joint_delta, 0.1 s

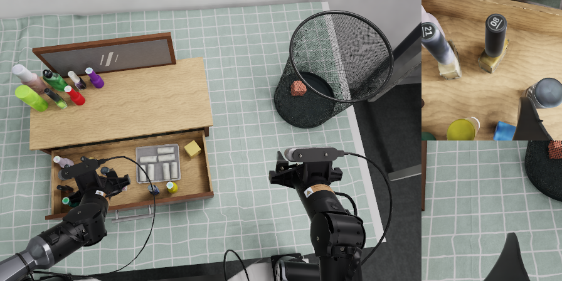R joints -10 47 -37 12 38 -12, 253 -306 215, 71 -3 -71, -4 -100 0, 61. L joints -52 87 -41 52 43 -103, 270 151 85, 56 14 -82, 24 -97 0, 36. Camera 124 -103 842, 28 -3 -96, -9 -100 1

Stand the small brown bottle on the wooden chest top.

R500500500500500500501 L511516501515484492501
